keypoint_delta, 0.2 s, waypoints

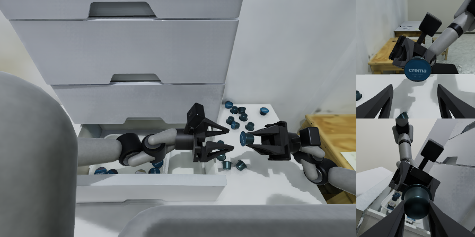R 189 366 280, -96 -25 -11, 3 -50 87, 27. L 128 368 281, 100 2 1, 1 0 -100, 54. Base. Camera 589, 0 72 70, 100 0 0

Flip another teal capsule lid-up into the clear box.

R499501499501497504501502497 L501499499499500496499500505 B500500500
